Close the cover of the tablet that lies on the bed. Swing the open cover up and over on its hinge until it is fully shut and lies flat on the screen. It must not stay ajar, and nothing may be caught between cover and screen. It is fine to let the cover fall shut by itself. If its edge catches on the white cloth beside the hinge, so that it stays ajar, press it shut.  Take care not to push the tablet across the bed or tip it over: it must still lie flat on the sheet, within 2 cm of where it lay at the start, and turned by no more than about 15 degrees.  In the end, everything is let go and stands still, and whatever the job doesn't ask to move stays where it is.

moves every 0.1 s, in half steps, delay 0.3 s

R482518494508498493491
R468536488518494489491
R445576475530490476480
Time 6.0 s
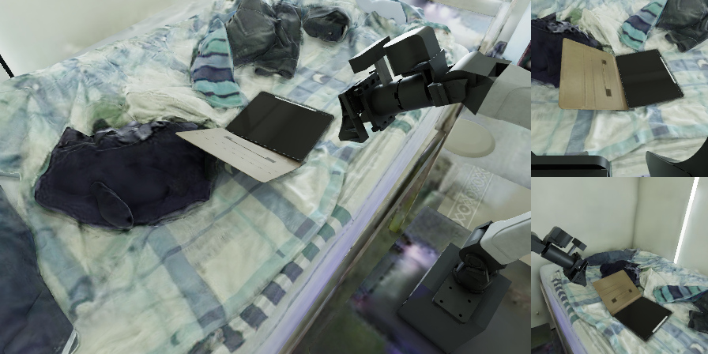C549 R544622385446564554571500570073

R443620467535490460485
R443640467541492450476
R448648474546496446489
R455648478549498443476
R458644480551496444489
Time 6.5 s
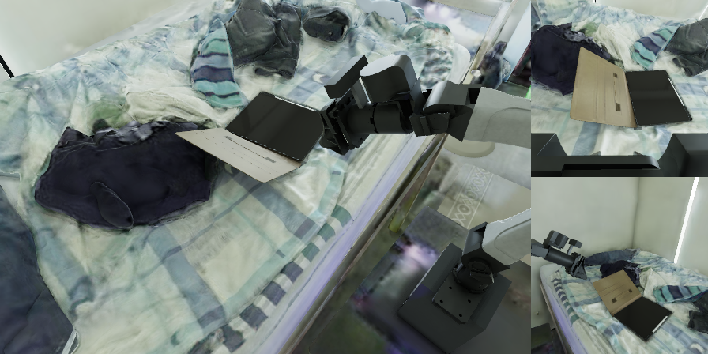C549 R529627380441553560564485575039

R461640480554496443479
R462638478555496442492
R473626479552496442500
R482612483548496445500
R493578492539498458500
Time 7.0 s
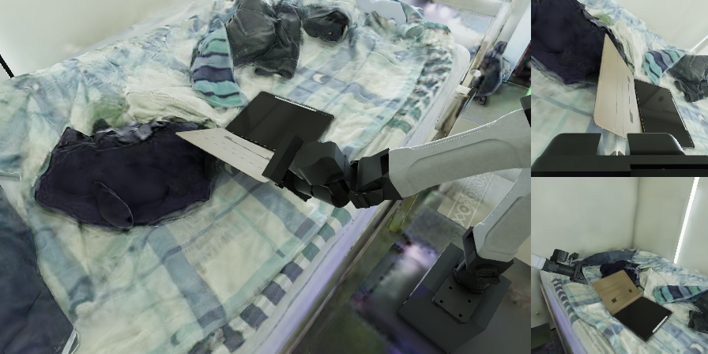C549 R509649374445543572552450569001

R499554495529498466500
R503526499519500476500
R503514499512500484500
R504512498507500488500
R505516496506498490500
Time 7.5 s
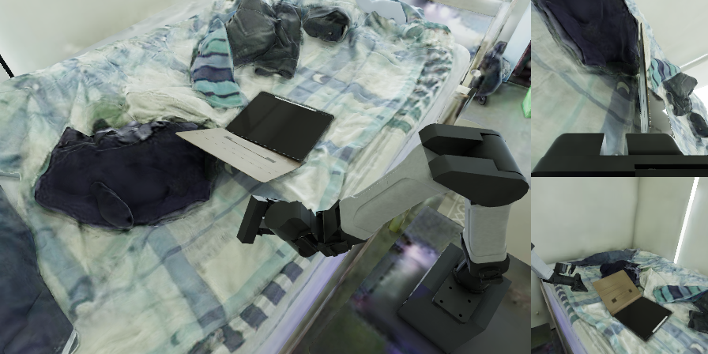C549 R503667371451536579536425556000

R505520496503498490500
R506522494503498490500
R507522495502500489500
R506514497501500494500
R504506498
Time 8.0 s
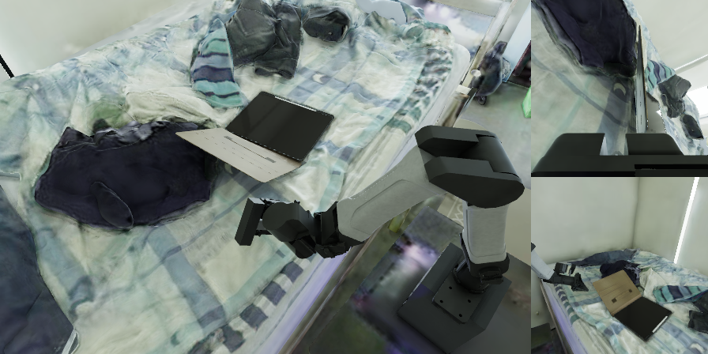C549 R502666371452534581534422553000

R503504499
R503504499
R503504499
hold
hold
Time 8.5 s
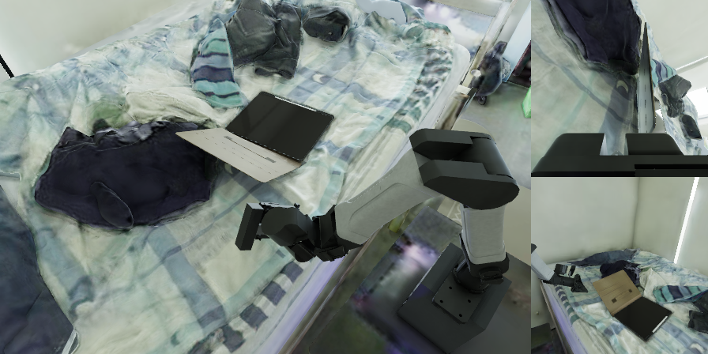C549 R503668371453535581531421552000

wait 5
R489506515
R478508529
R458508552
R436496569
R434472582499498506500
R439456580499496506500
R462432573497496505500
R483416569495496504500
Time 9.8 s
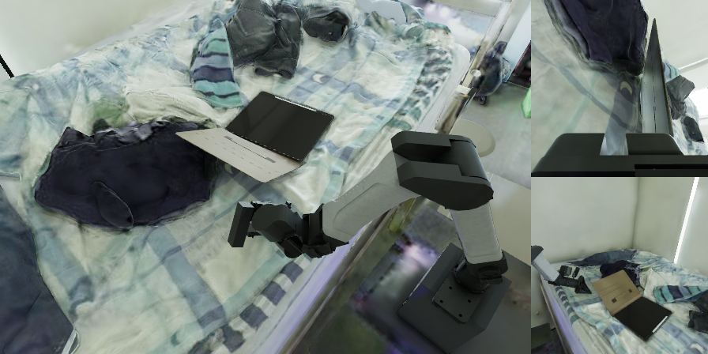C549 R498671376454536581530420552000

R508398574489496510500
R516366583487496522500
R521344598481498537500
R531342610474500545500
R540366618468500546500
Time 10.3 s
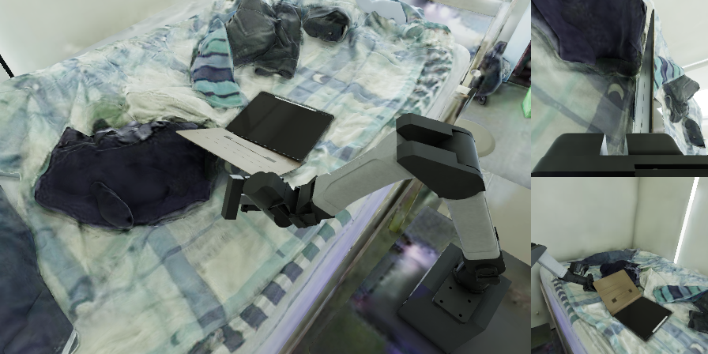C549 R497667389457543579525421556000

R545388617466498547500
R547414613464496546500
R547428611464494546500
R550442601463494543514
R552450593464494542509
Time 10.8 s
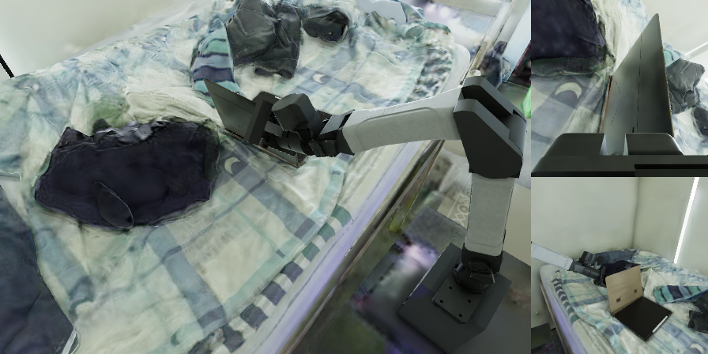C549 R510649412454551573540439568000

R562462573463494536527
R572474556461494531517
R577468531462494526533
R576452517467494525520
R560438505475494523532
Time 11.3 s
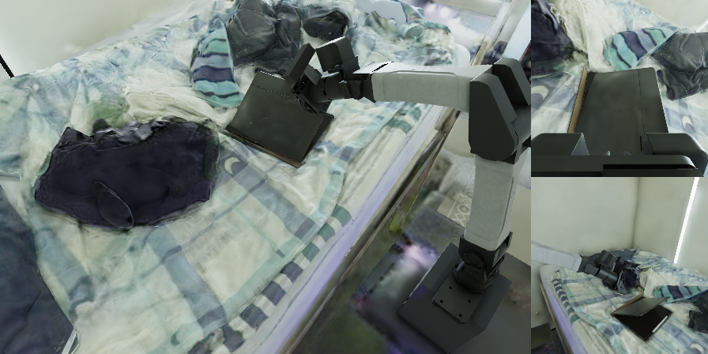C549 R527644433448559561552466578025

R547430499482496522520
R529434498491496520511
R519438499497496517500
R511444502503496515500
R507446504506498513500
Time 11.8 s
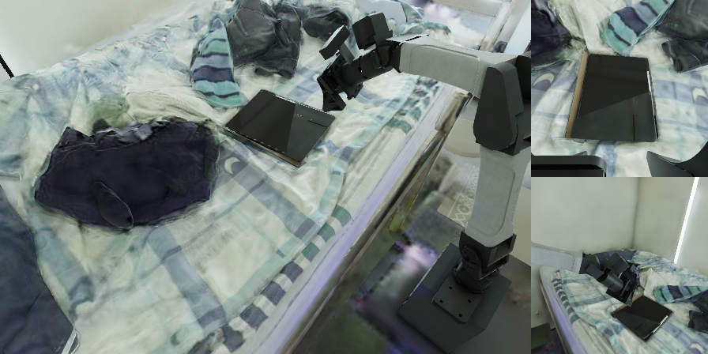C549 R543642434444568547555488583075

R506448506507500511500
R506448506508500509500
R508448507508502509500
R507448508508502509500
R507450508508502507500
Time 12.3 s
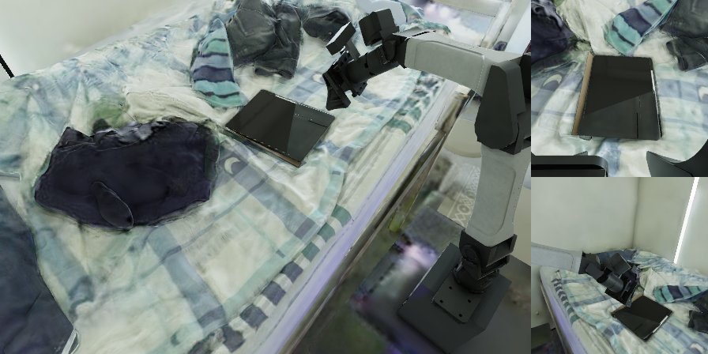C549 R544641433440568542554495584074

R504456505508500507500
R500474500
R499494497
R500508500
R500510500
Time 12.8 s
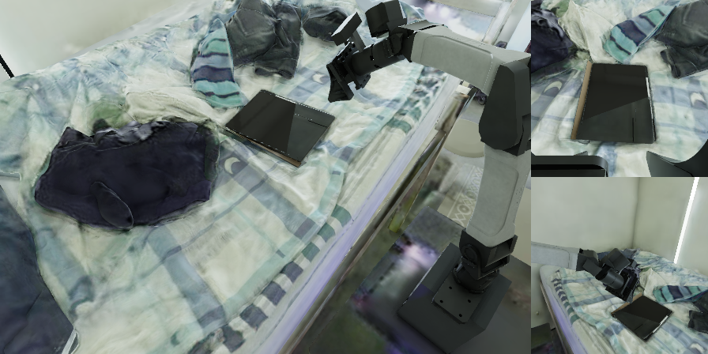C549 R545634434438564545554493584074

R500510500
R502510501
R502510501
R500510500
R500510500
R500510500
R500510500
R500510500
R500508500
R500510500
R500508500
R500508500
R500508500
R500508500
R500508500
R500508500
R500506500
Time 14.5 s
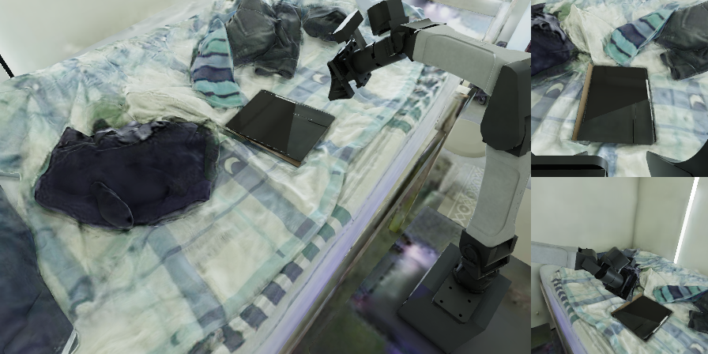C549 R545633434437564545554493584074

done
